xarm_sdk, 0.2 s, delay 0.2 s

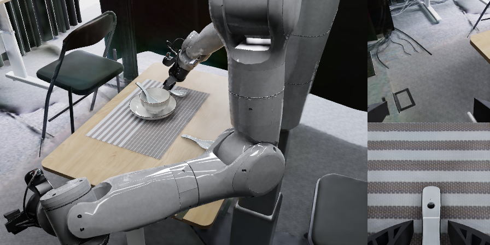R 488 -423 18, 53 1 -85, 1 -100 0, 30. L 368 414 228, 76 -30 -57, -38 -92 -3, 80. Camera -146 775 843, 34 -73 -59, -91 -42 0
right.set_servo_cartesian([488.4, -423.0, 17.6, -179.7, -32.0, 0.3])
right.set_gripper_position(315)
left.set_servo_cartesian([368.3, 414.1, 228.2, -177.2, -54.9, -24.8])
left.set_gripper_position(850)

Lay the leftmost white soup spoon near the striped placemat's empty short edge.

right.set_servo_cartesian([487.7, -423.1, 40.3, -179.8, -32.1, 0.2])
right.set_gripper_position(322)
